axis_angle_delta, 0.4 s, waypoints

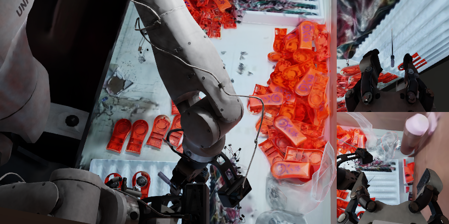R 460 -254 212, 81 11 -58, 13 -99 0, 120. L 413 -110 62, -14 -21 -97, -53 -81 26, 52. Camera 434 -432 953, -9 49 -87, 98 17 0

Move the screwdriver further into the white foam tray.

left position: 0.1 5.2 3.6; rotation: -0.07 -0.29 -0.95 0.6; gripper: 5.9
